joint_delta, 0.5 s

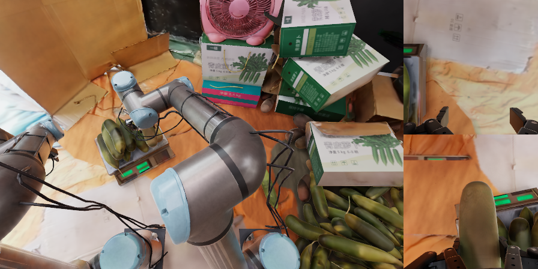R joints 123 -60 87 -117 -90 11, 485 243 290, -1 0 -100, -37 93 0, 55. L joints 130 -73 112 -130 -91 8, 325 661 260, 0 0 -100, -52 86 -1, 87. Camera 26 -18 1126, 45 2 -89, 0 -100 -2

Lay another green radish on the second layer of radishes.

R550652239609500458459 L500500500500500500501
